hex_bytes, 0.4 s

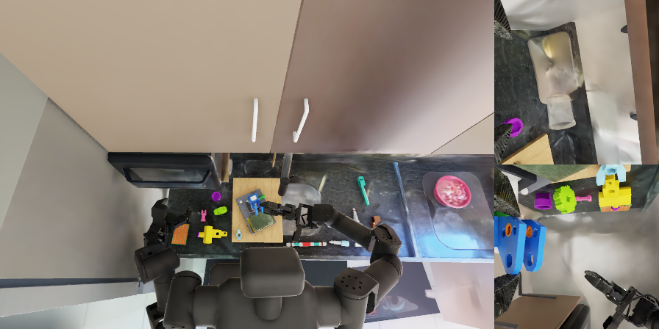R 65 1199 293, -98 1 20, -1 -100 2, 69. L -278 1121 304, 20 56 80, 97 2 -25, 95. Camera 1347, 1 92 39, 100 -1 0

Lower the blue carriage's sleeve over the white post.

8008277FF7E1806800225800800800800800800000
